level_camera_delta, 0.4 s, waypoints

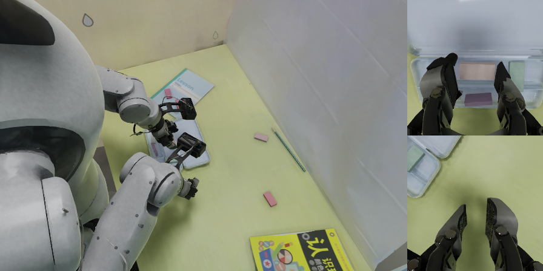R -42 774 376, 25 88 40, 84 1 -54, 23. L -99 821 554, 32 94 14, 31 3 -95, 43. Camera 859, 0 82 57, 100 0 0

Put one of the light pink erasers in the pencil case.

R500500500500500500499 L495510500500499501486
